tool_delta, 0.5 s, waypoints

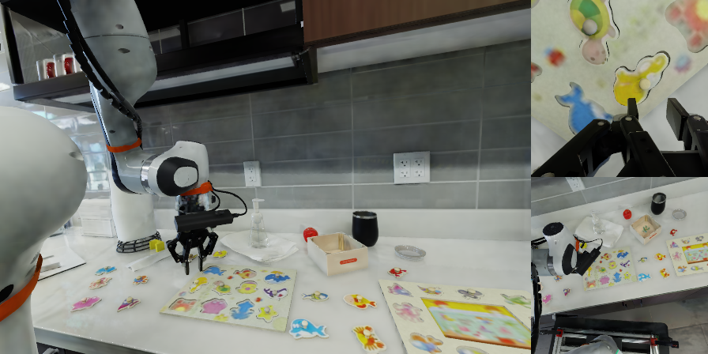R -221 303 568, -9 100 1, -84 -7 -53, 29. Camera 352, -1 11 99, 100 7 0

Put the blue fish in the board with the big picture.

R382625512508504555500
